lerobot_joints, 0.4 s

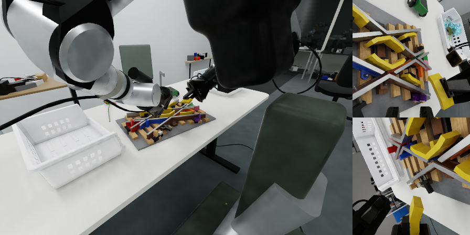R joints 4 -25 14 -105 -81 54 -74, 200 -56 145, 23 84 -49, -34 -40 -85, 16. L joints -11 59 -54 -113 27 -2 31, 208 85 159, 42 -76 -49, -21 -61 76, 22. Camera -295 509 447, 62 -62 -48, -70 -71 0
{"right_j1.pos": 3.7, "right_j2.pos": -25.0, "right_j3.pos": 14.4, "right_j4.pos": -105.5, "right_j5.pos": -81.3, "right_j6.pos": 53.9, "right_j7.pos": -74.0, "right_grip.pos": 17, "left_j1.pos": -11.3, "left_j2.pos": 59.4, "left_j3.pos": -53.8, "left_j4.pos": -113.0, "left_j5.pos": 26.6, "left_j6.pos": -2.1, "left_j7.pos": 31.2, "left_grip.pos": 24}

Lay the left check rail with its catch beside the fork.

{"right_j1.pos": 1.4, "right_j2.pos": -21.4, "right_j3.pos": 13.8, "right_j4.pos": -100.1, "right_j5.pos": -87.0, "right_j6.pos": 53.9, "right_j7.pos": -75.9, "right_grip.pos": 0, "left_j1.pos": -18.2, "left_j2.pos": 61.6, "left_j3.pos": -62.1, "left_j4.pos": -108.1, "left_j5.pos": 34.7, "left_j6.pos": -13.1, "left_j7.pos": 19.1, "left_grip.pos": 23}
